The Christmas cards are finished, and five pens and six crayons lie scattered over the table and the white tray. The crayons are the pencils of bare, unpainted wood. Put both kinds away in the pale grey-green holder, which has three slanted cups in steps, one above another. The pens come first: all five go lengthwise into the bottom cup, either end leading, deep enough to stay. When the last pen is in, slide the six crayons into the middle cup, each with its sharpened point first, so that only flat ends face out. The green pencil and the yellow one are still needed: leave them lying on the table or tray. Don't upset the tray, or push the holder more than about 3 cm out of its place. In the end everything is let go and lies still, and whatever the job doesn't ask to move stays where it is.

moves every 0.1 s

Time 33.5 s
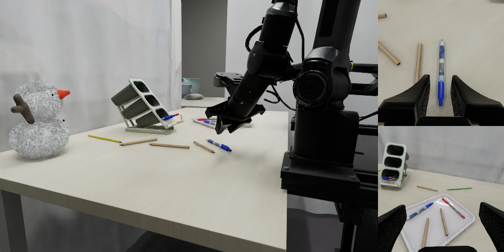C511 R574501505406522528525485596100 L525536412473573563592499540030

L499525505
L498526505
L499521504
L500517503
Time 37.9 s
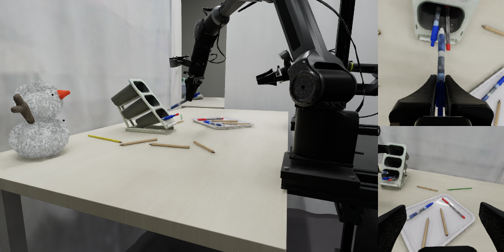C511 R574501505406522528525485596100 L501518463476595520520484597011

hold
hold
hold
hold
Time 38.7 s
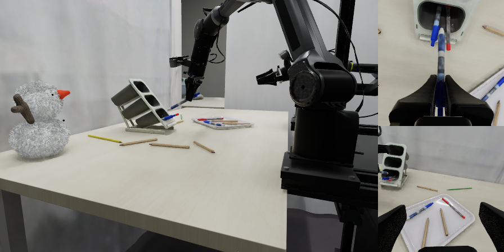C511 R574501505406522528525485596100 L500519463476595520519485597011

L476517507
L467518508
L473512506
L475511505
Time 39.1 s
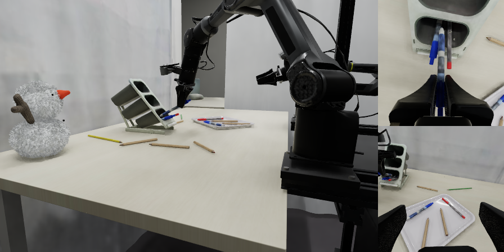C511 R574501505406522528525485596100 L492524465477595519517485597011

L477509505
L478510506
L481509503
L484507502
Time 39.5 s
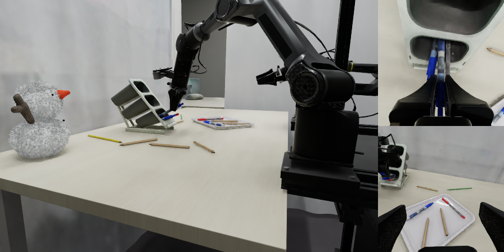C511 R574501505406522528525485596100 L486528468477595520518484597011

L487505502
L489504502
L490504501
L491504500
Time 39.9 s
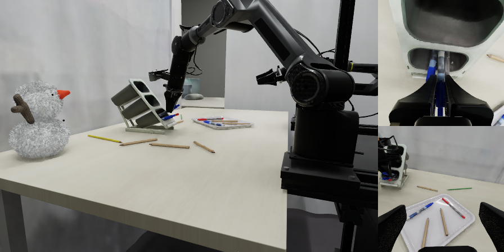C511 R574501505406522528525485596100 L482529469476595520518484597011

L491504500
L491504500
L494503500
L496502499500501500514
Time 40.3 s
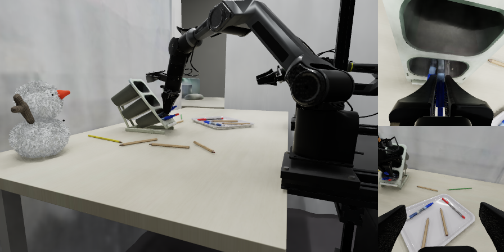C511 R574501505406522528525485596100 L480530469476595520518484597013

L498501499500501500514
L499501499500501500510
hold
hold
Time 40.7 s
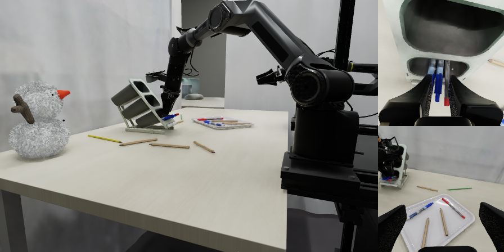C511 R574501505406522528525485596100 L480530469477595520518484597024

hold
hold
hold
hold
